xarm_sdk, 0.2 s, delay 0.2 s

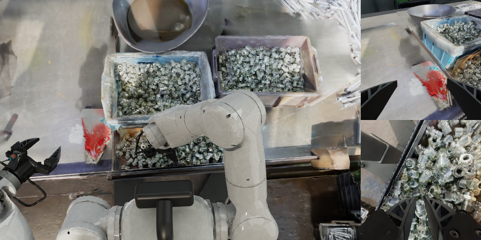R 262 9 72, -3 0 -100, 85 52 -3, 14. L 258 406 229, 75 -32 -58, -40 -91 -2, 90. Camera 17 -37 1169, 32 -1 -95, -4 -100 -1
right.set_servo_cartesian([262.1, 9.3, 72.3, -178.4, -0.8, 121.2])
right.set_gripper_position(136)
left.set_servo_cartesian([257.8, 405.9, 228.6, -177.7, -54.3, -25.7])
left.set_gripper_position(850)

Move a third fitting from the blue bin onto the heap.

right.set_servo_cartesian([261.7, 8.4, 71.4, -178.2, -0.7, 121.3])
right.set_gripper_position(318)
